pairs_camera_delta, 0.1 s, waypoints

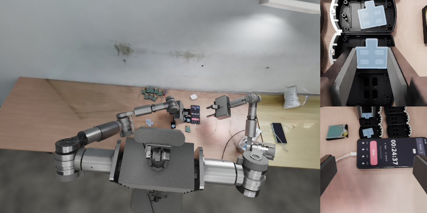R 347 41 1224, -65 30 70, 12 -87 48, 62. L 183 94 1327, 40 47 79, -7 87 -49, 23. Camera 1236, 1 -48 -88

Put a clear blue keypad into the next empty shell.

R: position x=+1 y=+1 z=+0 rotation rx=+0.2 ry=+0.2 rz=+0.1 grip=-1 | L: position x=+2 y=-3 z=+0 rotation rx=+0.6 ry=-0.2 rz=-0.3 grip=+6
